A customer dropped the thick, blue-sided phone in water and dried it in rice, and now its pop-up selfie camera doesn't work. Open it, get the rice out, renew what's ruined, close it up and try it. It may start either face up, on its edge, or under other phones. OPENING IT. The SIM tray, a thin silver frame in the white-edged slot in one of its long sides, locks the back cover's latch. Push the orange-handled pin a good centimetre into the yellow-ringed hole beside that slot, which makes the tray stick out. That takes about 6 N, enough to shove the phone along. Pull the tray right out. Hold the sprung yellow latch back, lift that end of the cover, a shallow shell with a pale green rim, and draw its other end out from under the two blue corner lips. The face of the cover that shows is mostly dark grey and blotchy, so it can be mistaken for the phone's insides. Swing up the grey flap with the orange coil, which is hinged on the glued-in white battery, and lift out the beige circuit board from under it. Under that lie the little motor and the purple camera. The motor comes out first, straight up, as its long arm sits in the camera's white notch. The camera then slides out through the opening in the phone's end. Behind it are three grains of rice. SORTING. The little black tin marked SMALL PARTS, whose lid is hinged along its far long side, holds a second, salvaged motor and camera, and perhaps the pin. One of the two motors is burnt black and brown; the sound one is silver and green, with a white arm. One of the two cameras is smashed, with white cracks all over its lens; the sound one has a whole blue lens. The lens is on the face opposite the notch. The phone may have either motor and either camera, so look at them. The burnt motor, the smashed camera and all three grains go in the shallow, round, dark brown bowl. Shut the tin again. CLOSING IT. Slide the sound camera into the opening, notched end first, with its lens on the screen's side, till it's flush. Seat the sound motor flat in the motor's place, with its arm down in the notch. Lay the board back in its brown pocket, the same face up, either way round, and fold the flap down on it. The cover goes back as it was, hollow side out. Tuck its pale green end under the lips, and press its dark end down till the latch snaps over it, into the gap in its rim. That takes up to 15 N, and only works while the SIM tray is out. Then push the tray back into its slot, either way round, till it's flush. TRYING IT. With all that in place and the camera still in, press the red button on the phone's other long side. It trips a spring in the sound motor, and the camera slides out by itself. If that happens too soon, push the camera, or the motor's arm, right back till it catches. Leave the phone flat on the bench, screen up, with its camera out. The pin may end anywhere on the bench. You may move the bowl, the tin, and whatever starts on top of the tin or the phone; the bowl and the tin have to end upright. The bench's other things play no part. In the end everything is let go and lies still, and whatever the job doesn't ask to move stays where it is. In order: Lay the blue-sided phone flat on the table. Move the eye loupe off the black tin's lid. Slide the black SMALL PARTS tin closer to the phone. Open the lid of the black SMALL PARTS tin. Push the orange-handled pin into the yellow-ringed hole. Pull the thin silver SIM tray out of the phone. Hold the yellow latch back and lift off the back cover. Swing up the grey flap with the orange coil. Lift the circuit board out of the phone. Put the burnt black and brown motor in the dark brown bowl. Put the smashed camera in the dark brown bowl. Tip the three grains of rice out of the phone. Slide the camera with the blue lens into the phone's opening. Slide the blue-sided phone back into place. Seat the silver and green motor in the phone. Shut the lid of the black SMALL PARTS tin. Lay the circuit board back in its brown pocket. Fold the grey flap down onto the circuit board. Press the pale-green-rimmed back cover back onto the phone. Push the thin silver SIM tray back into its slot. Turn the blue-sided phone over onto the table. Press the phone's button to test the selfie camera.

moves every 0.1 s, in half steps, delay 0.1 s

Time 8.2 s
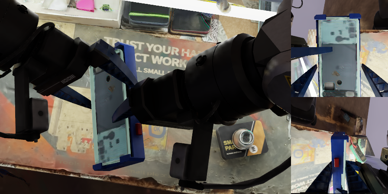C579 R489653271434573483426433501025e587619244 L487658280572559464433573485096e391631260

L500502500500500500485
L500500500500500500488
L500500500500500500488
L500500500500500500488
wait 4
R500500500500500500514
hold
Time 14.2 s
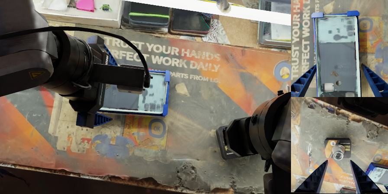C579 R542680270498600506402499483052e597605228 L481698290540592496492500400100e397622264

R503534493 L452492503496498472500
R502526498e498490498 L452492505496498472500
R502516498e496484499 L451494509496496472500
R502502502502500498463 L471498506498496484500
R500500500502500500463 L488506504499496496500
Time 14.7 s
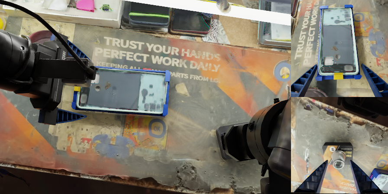C579 R542686268498600505401499483052e598605227 L470696291560580494491499400100e383624252

R500500500500500500476 L502502502502500498475
R502500502500502500478 L502500500500500500475
R502500502500502500478 L502498500500500500485
R500500500500500500478 L502496500500500500488
L502496500502500500488
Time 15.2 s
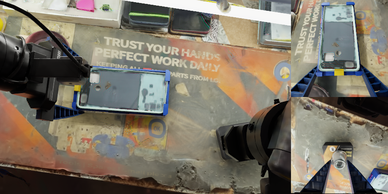C579 R542686269498600506401499483037e598604227 L468697292561579495494498400088e381625251

L502498500502500500488
Le500508500
hold
Re496488499
Re496488499
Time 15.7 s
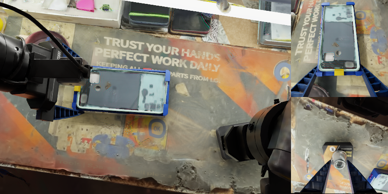C579 R542686268498600506401499483037e598604227 L468697292561579495494499400088e381625251

hold
hold
hold
hold
hold
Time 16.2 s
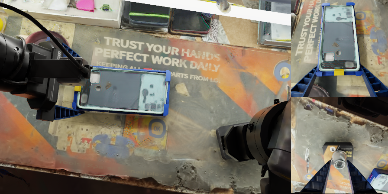C579 R542686268498600506401499483037e597603226 L469697292561579496494499400088e381625251

hold
hold
hold
R519486489
R535472479 L500502498
R560480465
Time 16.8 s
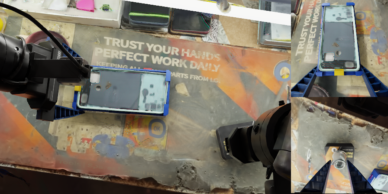C579 R545684267498600505401499483037e599603223 L469697292561579496494499400088e381625251

R576494455
R574514453
R563528459
R535546475
R510556488
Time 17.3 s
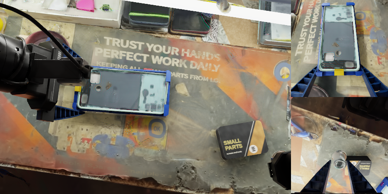C579 R560685258498600507402499483037e606604205 L469697291561579496494499400088e381625251

R499540492
R499520492
R499508496498500500508
R499504496
R500502498500500500517
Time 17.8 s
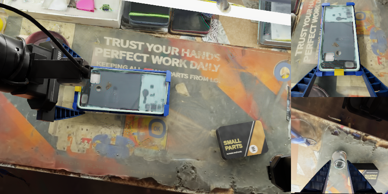C579 R561692257498600506401499483038e607605205 L469697291561579496494499400088e381625251

R500502498500500500516
R500502498500500500510
hold
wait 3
R500476500
R500452500
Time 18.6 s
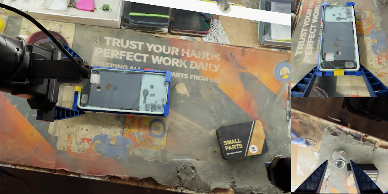C579 R561692257498600505401498483053e606605205 L469697291561579496494499400088e381625251

R484454516504500499519
R469472527506500499519
R454486529506498499529
R448492532506498501519
R431514542508496501520
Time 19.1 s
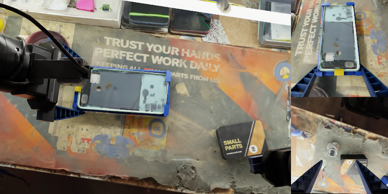C579 R554685260498600508401499484083e604603210 L469697291561579496494499400088e381625251

R420534548510498501511
R447526524504496501506
R484510502
hold
hold
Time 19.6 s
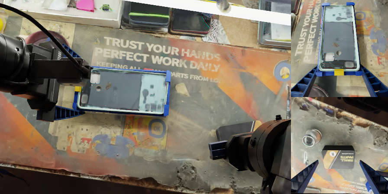C579 R543689267497599513402499483098e600604223 L469697291561579496494499400088e381625251

R500514502
R500530502
R502538498
R499536496
R499524496
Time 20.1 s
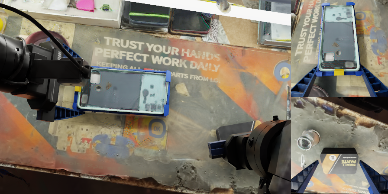C579 R543694268497599513401499483098e600606224 L469697291561579496494499400088e381625251

R499514496
R498506498500500500476
R498502498500500500476
R498500498500500500485
R500500498500500500491
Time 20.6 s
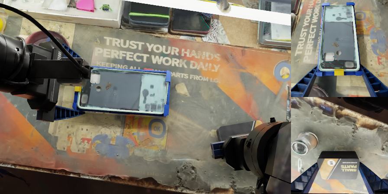C579 R543697267497599513401499484084e600607225 L469697291561579496494499400088e381625251

R500500500500500500491
R500500500500500500491
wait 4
R500488516500502500490
R501474532500504500490
R503476562502508500490
R503486578502512500490
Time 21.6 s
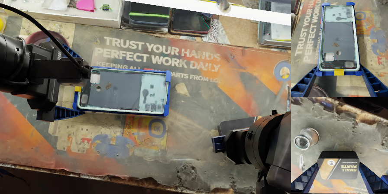C579 R543695271497599512401499486084e598607226 L469697291561579496494499400088e381625251

R504492582502514500490
R502494583502512500490
R501504564502510500490
R501516548502508500490
R501518524
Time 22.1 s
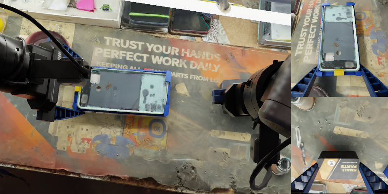C579 R544695289498599513400499495084e593608235 L469697291561579496494499400088e381625251

R501512508
R500504502500500500515
R500500502500500500515
R501498504500500500511
hold
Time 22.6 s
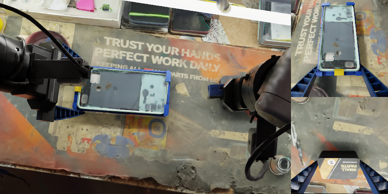C579 R544697290499599513400499496096e593609236 L469697291561579496494499400088e381625251

hold
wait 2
R501486490529500502500
R501472478555500502500
R499482466541496502500
R496498474520496501500
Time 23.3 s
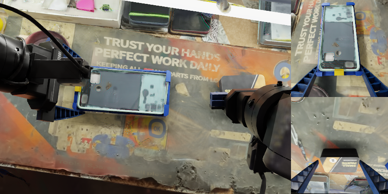C579 R545693289498593536400499497097e598608228 L469697291561579496494499400088e381625251

R501504490508500501500
R499506492
R500502498498500500477
R500502498498500500477
R500500500500500500486
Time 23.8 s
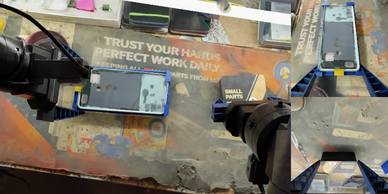C579 R544693287497591541400499496085e600608225 L469697291561579496494499400088e381625251

R500500500500500500492
R500500498500500500492
R500500500500500500492
R500490502474498500490
R501480504447500498490
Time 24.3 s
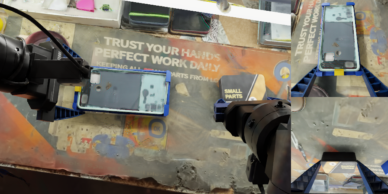C579 R545693287497593537400499495082e599608226 L469697291561579496494499400088e381625251

R499470518439502497490
R497468525439502497490e424508590
R497478521462504499490e440506563
R494490515482504501490
R501496506492500499514
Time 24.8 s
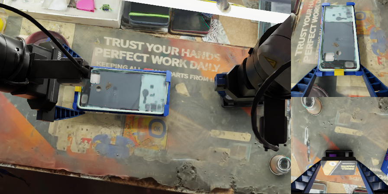C579 R544688289499600492400499496082e586606241 L469697291561579496494499400088e381625251

R499498504496500501513
R500502486518500501510e523470466
R502508469538500501500e555462430
R508508454544498500500
R501510453543498502500
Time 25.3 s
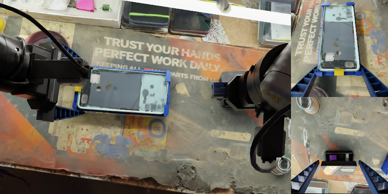C579 R545689286499600508400499497094e590603235 L469697291561579496494499400088e381625251

R500508472539498503486
R499504490533496501486
R498504500531498502477
R498506500531500502484e525526474
R499502506516498502480e514522488
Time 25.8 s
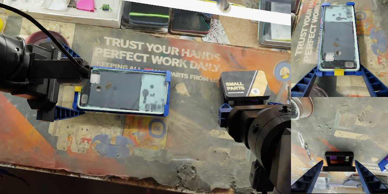C579 R545689284498592540400499496075e599602222 L469697291561579496494499400088e381625251

R498496514502498502487
R499474533500502502493
R497460537
R497456551
R496462557
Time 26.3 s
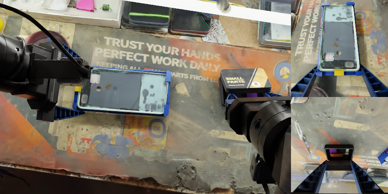C579 R545686290497589545400498496055e600604222 L469697291561579496494499400088e381625251

R497476561
R497488563
R497496537
R498498512e499512508
R499496482e511510490
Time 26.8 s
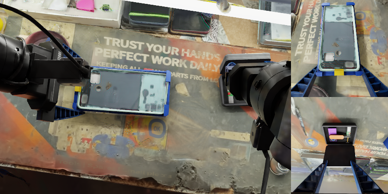C579 R544681301497589546400499496055e597603227 L469697291561579496494499400088e381625251

R501494462
R502496471
R501496492
hold
hold
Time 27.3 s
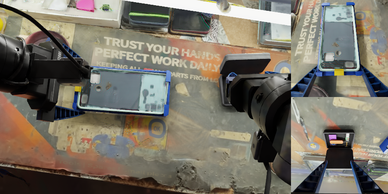C579 R544681297497589546400498496055e598604225 L469697291561579496494499400088e381625251

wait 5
R499508496492456485491
R501516492484422472491
R504512499489442479494
R504514499490440483490
R500512498492452489491
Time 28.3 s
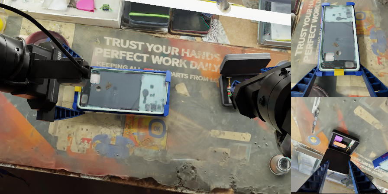C579 R544682295493593537412511455045e598604225 L469697291561579496494499400088e381625251

R504514497490446487494
R501514496492456487500e500520514
R504514497492448489491e500526514
R497514494493452493491
R501516496491438491494
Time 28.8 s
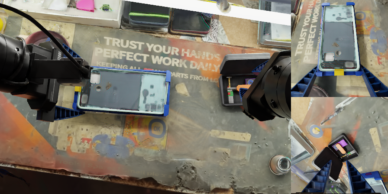C579 R544685294489596526442515420034e598607227 L469697291561579496494499400088e381625251

R501520492490408489490
R503522493491396491491
R502516498493436497494
R500510500498476500500e497520510
R500504500e503514504
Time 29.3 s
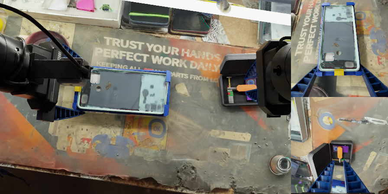C579 R544688292483598511504512401020e596610232 L469697291561579496494499400088e381625251

R500504498
hold
hold
R500522500
R500542502499502496500
